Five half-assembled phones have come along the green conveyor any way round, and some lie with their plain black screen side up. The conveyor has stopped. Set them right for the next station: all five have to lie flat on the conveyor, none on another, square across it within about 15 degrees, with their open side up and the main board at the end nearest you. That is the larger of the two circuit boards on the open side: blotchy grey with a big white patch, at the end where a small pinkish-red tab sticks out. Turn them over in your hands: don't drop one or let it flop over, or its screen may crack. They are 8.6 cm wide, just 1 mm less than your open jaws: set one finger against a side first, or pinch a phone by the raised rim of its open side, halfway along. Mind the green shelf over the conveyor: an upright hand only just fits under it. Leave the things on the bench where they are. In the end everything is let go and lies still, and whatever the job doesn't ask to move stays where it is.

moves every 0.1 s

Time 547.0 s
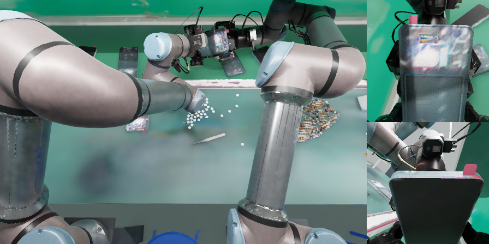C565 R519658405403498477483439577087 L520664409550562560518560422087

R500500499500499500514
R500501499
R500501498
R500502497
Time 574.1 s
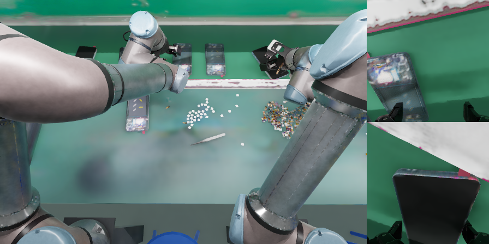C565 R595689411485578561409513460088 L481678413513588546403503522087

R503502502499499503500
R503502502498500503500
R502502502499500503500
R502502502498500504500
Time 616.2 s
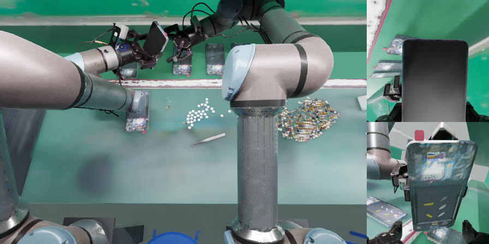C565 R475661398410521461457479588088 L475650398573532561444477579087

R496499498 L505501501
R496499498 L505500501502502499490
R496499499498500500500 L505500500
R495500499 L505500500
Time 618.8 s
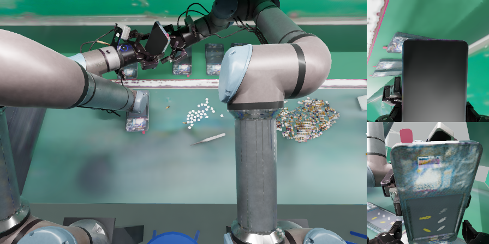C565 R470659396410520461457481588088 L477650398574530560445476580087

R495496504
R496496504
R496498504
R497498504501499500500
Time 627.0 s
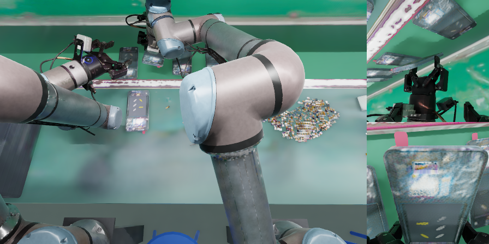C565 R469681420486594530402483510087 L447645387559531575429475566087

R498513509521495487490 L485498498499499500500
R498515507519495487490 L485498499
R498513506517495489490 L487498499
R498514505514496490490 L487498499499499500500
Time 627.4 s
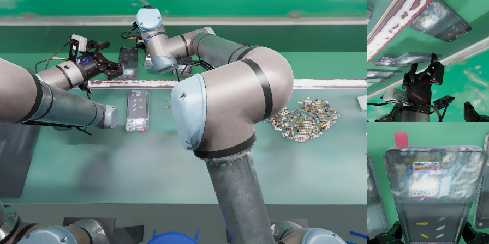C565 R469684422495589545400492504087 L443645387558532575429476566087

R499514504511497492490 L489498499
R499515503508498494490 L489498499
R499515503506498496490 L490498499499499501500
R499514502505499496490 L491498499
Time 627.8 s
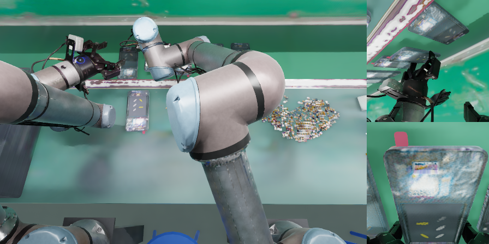C565 R469686423498586551400497502087 L441645386558532575429476566087

R499513502504499497490 L492498499
R499512501504499497490 L493498499
R498511501503499498490 L493498500
R498510500502499498490 L494498500
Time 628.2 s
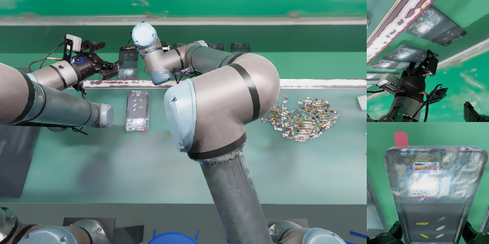C565 R469688424500584555400499502087 L439645386558533575429476566087

R498508500 L494498500
R499507499 L494498500500499500500
R499506499 L494498500
R499505499 L494497500
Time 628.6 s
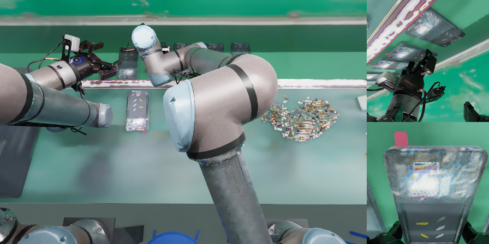C565 R469689424501583556400500501087 L438645386557533575428476566087

R499504499 L495498500
R498504499 L495498500
R499504499 L495498500
R499503499 L495498500
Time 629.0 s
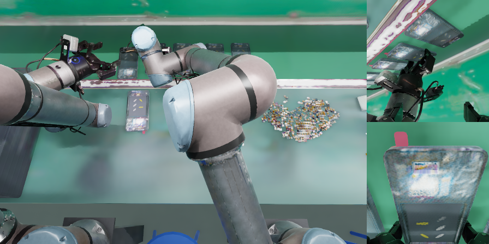C565 R468690424501583555400500501087 L437645386557534575428476565087

R499502500 L495498500499500500500
L495498500
L495498500
R500500501 L495497500
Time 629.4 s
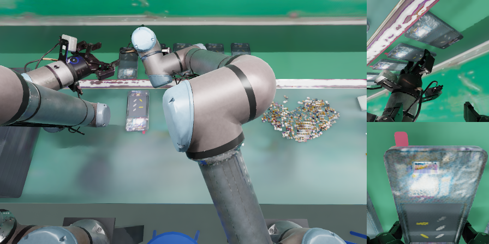C565 R468691424501583555400500501087 L436646386557534575428477566087

L495497500
L495497500
L497497501
L498497501
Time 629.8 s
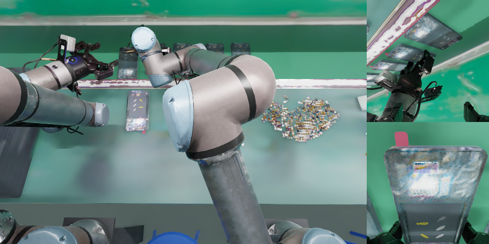C565 R468691424501583555400500501087 L435646386557534574428477566087

L498497501
L499497501
L499497501
L499498501
hold
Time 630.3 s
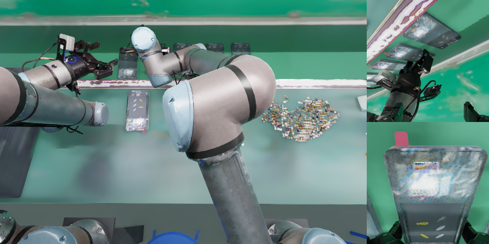C565 R468691424501583555400500501087 L435645386557534575428477565087

hold
hold
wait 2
R500500499500500500514
hold
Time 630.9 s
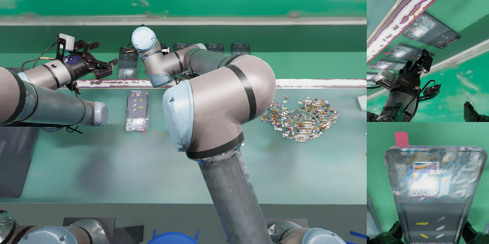C565 R468691424501583555400500501087 L434645386557534575428477565087

hold
R500499500
R500496500
R500493500
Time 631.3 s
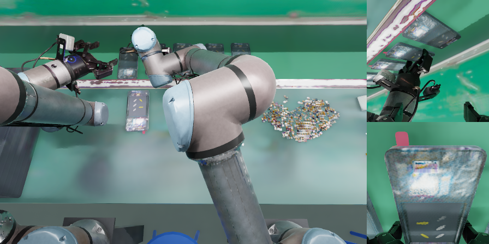C565 R468691424501583555400500501088 L434645386557534575428477565087

R500489500
R500485500
R500483500
R500481500
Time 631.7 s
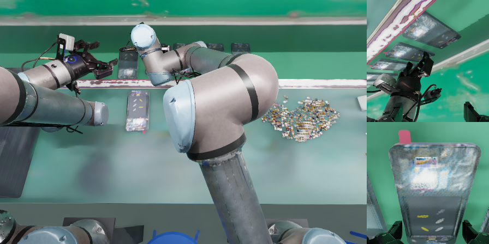C565 R468688424501583555400500501088 L434645386557534575428477565087

R500480500
R500480500
R500480500
R499480500
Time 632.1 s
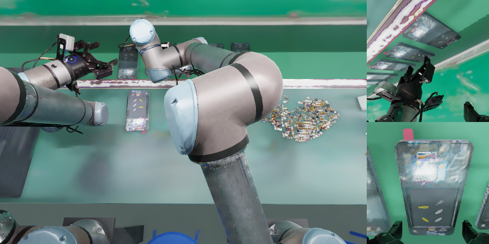C565 R468683423501583555400500501088 L434645386557534575428477565087

R499484500
R499489501
R499492501
R499495501
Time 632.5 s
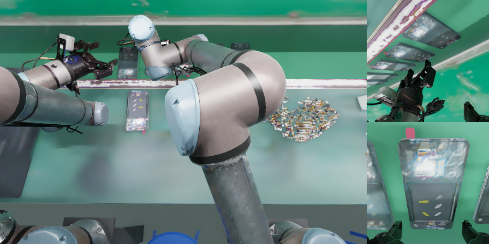C565 R468681423501583555400500501088 L434645386557534575428477565087

R499497501
R499498501
hold
hold
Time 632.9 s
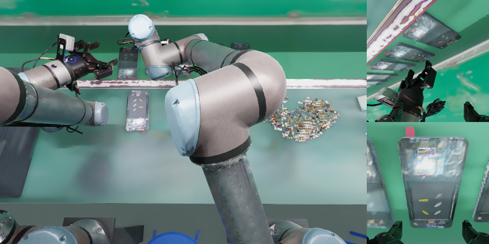C565 R468680424501583555400500501088 L434645386557534575428477565087

hold
hold
hold
hold
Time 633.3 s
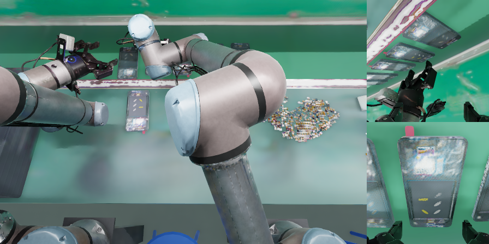C565 R468680424500583555400500501088 L434645386557534575428477565087

hold
hold
hold
hold
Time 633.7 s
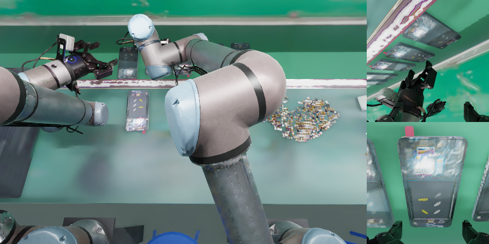C565 R468680424500583555400500501088 L434645386557534575428477565087

hold
hold
hold
hold
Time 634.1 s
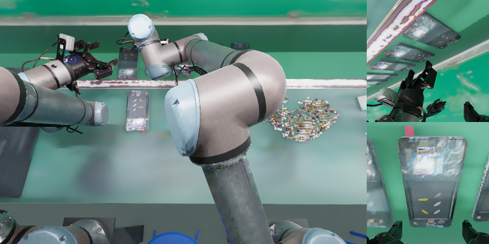C565 R468680424500583555400500501088 L434645386557534575428477565087

done
